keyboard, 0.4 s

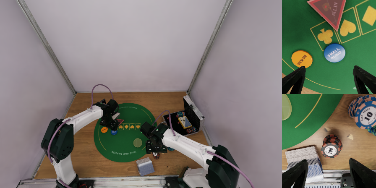R 95 725 225, 3 100 2, 100 -3 6, 62. L -204 750 387, 2 100 4, 92 0 -40, 72. Camera 817, 1 72 69, 100 -1 0

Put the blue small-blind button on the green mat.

R> f5 x1 L> f8 s1 k1 x2
